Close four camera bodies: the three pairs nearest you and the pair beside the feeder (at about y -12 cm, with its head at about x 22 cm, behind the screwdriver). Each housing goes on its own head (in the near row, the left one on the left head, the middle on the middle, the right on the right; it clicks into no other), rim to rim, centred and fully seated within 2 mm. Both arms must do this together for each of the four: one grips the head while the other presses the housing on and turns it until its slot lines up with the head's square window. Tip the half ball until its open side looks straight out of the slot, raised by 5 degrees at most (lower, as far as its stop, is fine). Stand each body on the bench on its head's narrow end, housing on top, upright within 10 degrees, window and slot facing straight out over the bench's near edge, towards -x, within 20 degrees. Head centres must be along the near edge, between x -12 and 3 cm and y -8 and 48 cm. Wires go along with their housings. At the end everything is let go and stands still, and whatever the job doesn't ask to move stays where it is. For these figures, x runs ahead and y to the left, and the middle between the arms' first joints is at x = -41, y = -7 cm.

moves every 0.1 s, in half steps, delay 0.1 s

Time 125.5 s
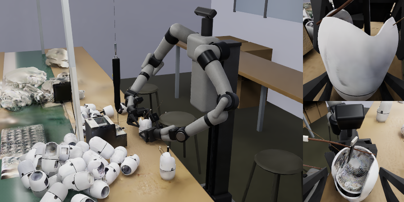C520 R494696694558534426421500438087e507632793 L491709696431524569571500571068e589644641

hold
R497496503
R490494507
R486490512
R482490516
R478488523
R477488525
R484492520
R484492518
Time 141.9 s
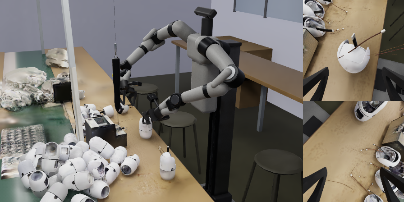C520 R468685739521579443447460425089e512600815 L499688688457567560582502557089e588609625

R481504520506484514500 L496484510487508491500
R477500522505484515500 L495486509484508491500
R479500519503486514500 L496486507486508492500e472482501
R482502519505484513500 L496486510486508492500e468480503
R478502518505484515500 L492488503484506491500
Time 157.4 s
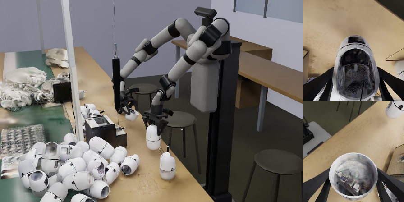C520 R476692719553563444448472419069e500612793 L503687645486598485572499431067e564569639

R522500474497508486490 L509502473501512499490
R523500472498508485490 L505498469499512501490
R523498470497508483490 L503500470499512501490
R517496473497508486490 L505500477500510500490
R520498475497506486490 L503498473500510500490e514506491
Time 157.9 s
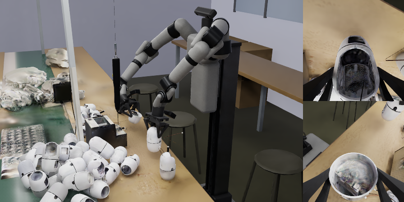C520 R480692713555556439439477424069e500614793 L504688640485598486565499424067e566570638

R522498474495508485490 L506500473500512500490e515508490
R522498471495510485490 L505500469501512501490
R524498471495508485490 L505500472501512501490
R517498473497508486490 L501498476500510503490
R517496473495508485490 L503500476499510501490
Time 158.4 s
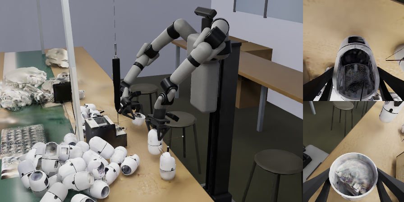C520 R485693708557548434432483429069e501617792 L505687634483598488556499417067e568571637

R519496471495510485490 L506500476500512500490
R523498470495510485490 L508502471501512499490
R522498468495510485490 L509502473501512499490
R517496473494508486490 L506502476500512500490
R516502474495508487490 L506504481500510500490
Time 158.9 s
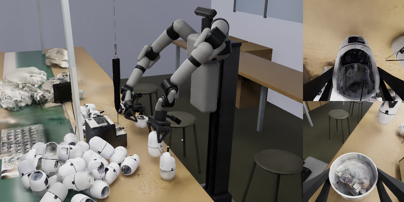C520 R489694702557540428425490435069e502621791 L506687628481598489547499412067e568572637

R516506474497510486490 L506506481500510500490e505510491
R517508473497510486490 L508508483500510500490e505512491
R518508475495508487490 L504506484501508499490
R516506477495506487490 L504504481500506500490
R509504481497506489490 L497500486
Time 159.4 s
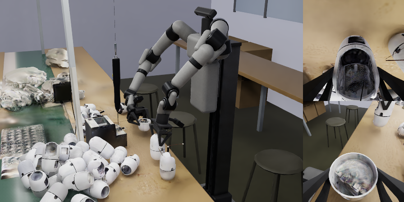C520 R493696697556533424420497440069e503625790 L508689623482598490539498408067e569573636

R502508489498504493490 L497504494501504501490
R497512494 L498506490
R498512496 L498506490500504500490
R504512496 L497506497
R504510496497500500490 L497506497501504501490
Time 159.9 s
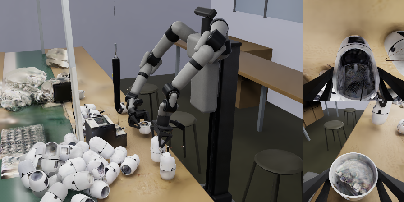C520 R494700695555530422418500443069e504629788 L508690621481598491537498407067e568574635

R503508497 L498504496
R503506497 L497504494501504501490
R501506496 L497504494
R500504494499500499490 L496504496
L496502499
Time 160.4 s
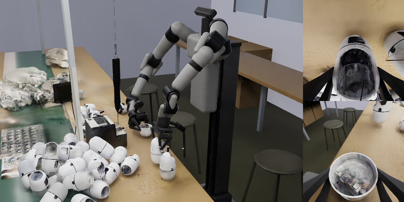C520 R494703694554530422418500443069e505631787 L509691620481598492534499406067e567575635

R501502499 L494504500
R500504500 L494506500
R501506501 L494508500
R503504500 L493508499
R503504497 L491508497
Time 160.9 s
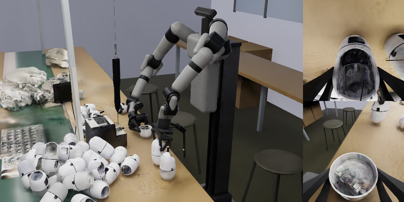C520 R494704694554530421417501444069e505632786 L510693620482598492534499406067e567576635

R501504499 L490506499
R503504497 L489506500
R503506500 L489504500
R504504501 L487500499
R504506504 L489498500
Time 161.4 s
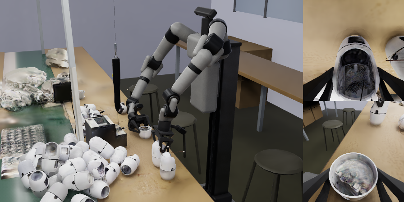C520 R494705693554529421417500444069e506633785 L510695620483598492534499406067e566578635

R504504504 L487496499
R504504504 L489498500
R504504504 L489498500
R504504504 L493498499
R506504503
R504504504
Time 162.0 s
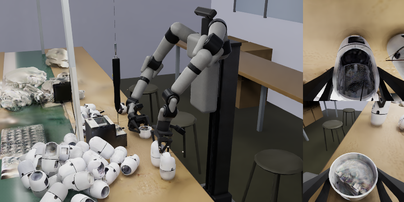C520 R494705693554529421418500443069e506634785 L509695620481598492534499406067e566578635

R504502504
R503502503
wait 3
R501502501500500500521 L500500500500502500524
R503502500500500500521 L500500500500502500524
R500500500499500499516 L500500500500500500518
R491492497
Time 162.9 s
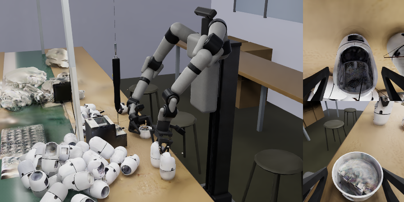C520 R495707694555529422418501442088e506634785 L508695619481598492534499406088e566578635

R490492496
R491492495
R494494495
R490488505 L501488501
R488484513 L504476501
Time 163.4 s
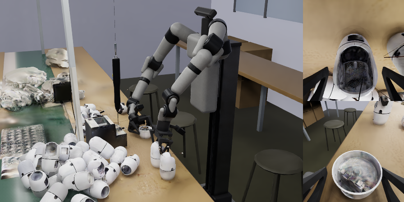C520 R495706694555529422418501443089e506634785 L508695619481598492534499406089e566578635

R485480519 L506468503
R485484525 L510468501
R487482523 L516470501
R489484520 L517476499
R489482520500498503500 L514478500
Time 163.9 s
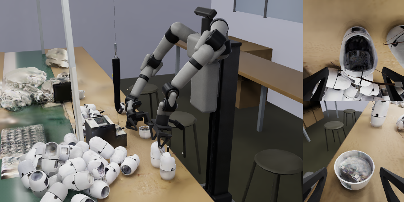C520 R491702698555528421418501443089e505631788 L507688620479597493533500405089e568573636

R491478519 L516478501
R491474519 L517478505501496496500
R492474520500496503500 L517478502504496496500
R491478522 L516478504504496496500
R491478522503498503500 L513476504
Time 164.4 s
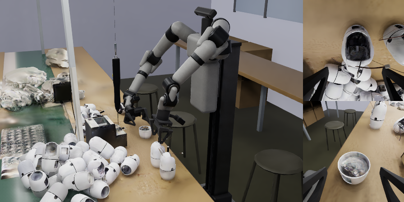C520 R489697702555529422418499442089e505627791 L508682621480598493534501406089e571570636

R492478520 L511476505
R491482522503494508500 L512484508508494497500
R488488527505490513500 L513492512514488494500
R493490531505486515500 L512496514515486492500
R493488531502488515500 L506494511513486495500
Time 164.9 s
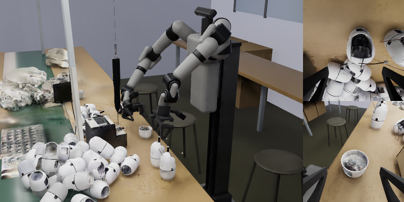C520 R486692707556534425421495439089e504622794 L509678623482598499539506408089e573568637

R495492523503490511500 L510498510510490495500
R495496526505488513500 L512502511514488494500
R495498528503484517500 L510504512517484494500
R493498534503484520500 L509504514520484494500
R491498527505488515500 L510504512514488494500
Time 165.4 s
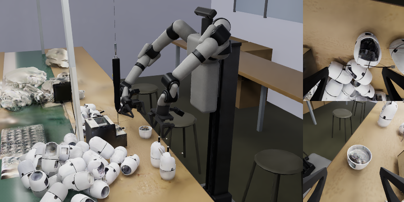C520 R485691712559543432429488431089e503618796 L509677627484598509549516414089e573569636

R491500530505488515500 L509504511514488494500
R493500531505486518500 L508504521518486495500
R488500536505484521500 L511506518520482494500
R491500527505490515500 L510504515514488494500
R491498524503490514500 L509504508514488494500
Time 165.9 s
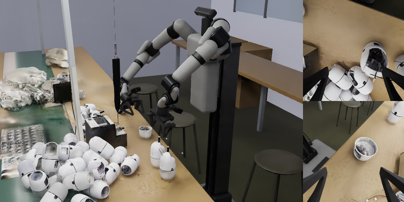C520 R483691719559553440439481423089e502614797 L509678631485597520559525423089e572571635

R491502530505486518500 L506502514517486494500
R488500533505484521500 L509504517520482494500
R488496522502490515500 L510506515514488494500e507512493
R489494523502490515500 L509504511513488495500
R492498526502486518500 L510504515517486494500
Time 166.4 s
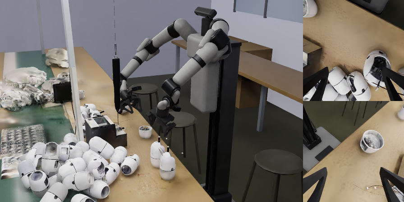C520 R481691725558563448450476417089e502611798 L509678634485594530568532434089e571573634

R490498531505486521500 L513506521521484492500
R491496522503490514500 L509504511514488494500
R491496522502490515500 L507502512515488495500
R492500529503486517500 L508500515518486495500
R488498533503484520500 L509504517520484494500
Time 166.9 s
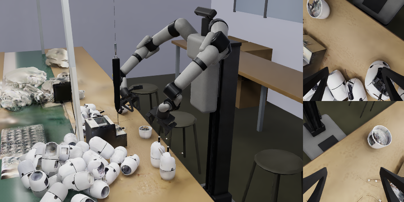C520 R480691731553572456463473411089e502608800 L509678638483590541576538448089e572576633

R488494522502490515500 L510504510513490495500
R492496520502490515500 L509504511513488495500
R491498527503488517500 L506500517518484495500
R488498533503484520500 L508504521521484492500
R489496523502490515500 L510506512514490494500
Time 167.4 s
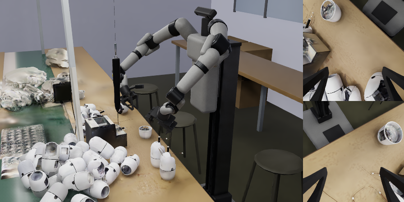C520 R477691737547581464477472407089e503605802 L509679642480584551583542464089e572578632

R492496520502490515500 L508504515514490497500
R491498527503486517500 L504504523518486495500
R487496534503486520500 L505506527521484495500
R489494523503490514500 L509506519515490495500
R492496523503490514500 L508506521515490495500
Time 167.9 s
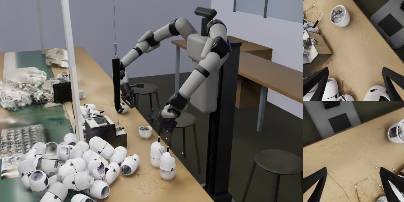C520 R475690743538587470491472405089e504601805 L509680646477577559588543479089e572581632

R492498526503486517500 L505508527518486495500
R490498531503484520500 L507512531520484494500
R492498526503490514500 L508510524514490494500
R494498521502490513500 L509512522514490494500
R492498526502488515500 L507514525515488495500
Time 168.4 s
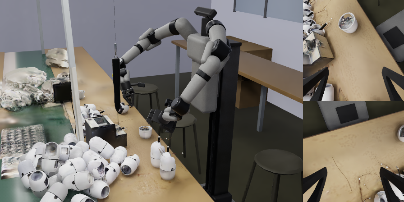C520 R473690748529593477505474404089e506598808 L508681651471570566590543494089e572584631

R490498529503488517500 L507516531518486492500
R494500527503490514500 L508514529517488494500
R495500526503490514500 L505514527515488495500
R494500527505488515500 L505516530517486494500
R490500529503488517500 L503516532518484495500
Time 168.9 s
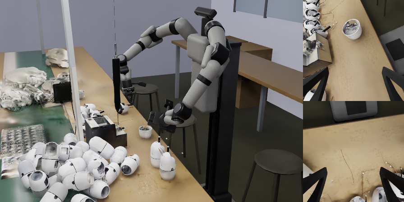C520 R471689754519596482518478404089e509596811 L508683657466562571592539509089e572588630

R491500524502490515500 L504514531515486495500
R492500526503490514500 L504514531515488495500
R492500526503488517500 L501512531518486495500
R490500529505488518500 L501514534518486495500
R494500527505490515500 L503512532517486497500
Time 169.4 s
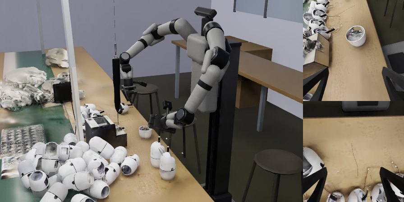C520 R469689759507599486531485406089e512593814 L507686663459554574591533526089e572592630

R494500527503490514500 L500512533517486497500
R492500526502488515500 L500512533518486495500
R494502530503488517500 L501514534518486495500
R497502527503490514500 L500512530517488497500
R498502526503488514500 L500512530515486495500
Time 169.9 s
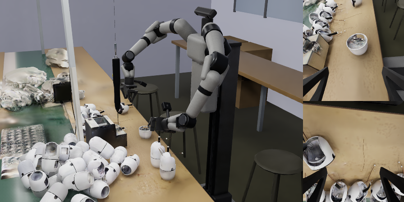C520 R466688765493599489542493410089e516589818 L507689669452545575588526540089e571597630

R494502527505488515500 L495510531517486497500
R495502528505488515500 L495508534520486497500
R497502527503488514500 L498510531517486497500e507528498
R497500524502488513500 L497508530517486497500e508528500
R497500527503488514500 L497510530517486497500
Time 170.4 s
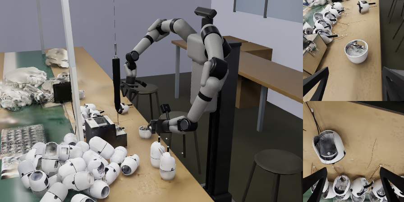C520 R464688771481598491552502415089e519586820 L505691677445536575583517552089e571603630

R497500527503488517500 L501514525518484495500
R498502526503488514500 L498512526517486497500
R497504524503490511500 L494510530515488498500
R496502521503490511500 L494512527514490500500
R499504518502490510500 L497512524514490500500
